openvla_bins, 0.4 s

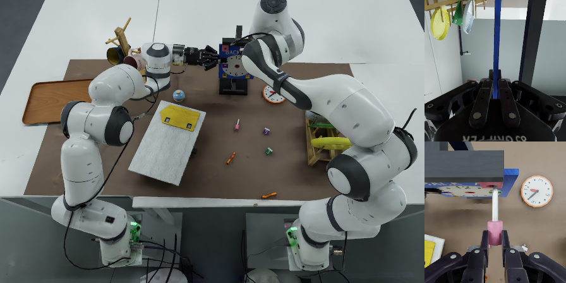R 162 -316 1031, 0 14 99, 100 5 -1, 17. L 51 -356 1142, 100 8 5, 5 -88 47, 8. Camera 1145, 0 -44 -90

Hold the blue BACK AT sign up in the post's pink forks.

128 128 128 128 128 128 0 128 128 128 128 128 128 0
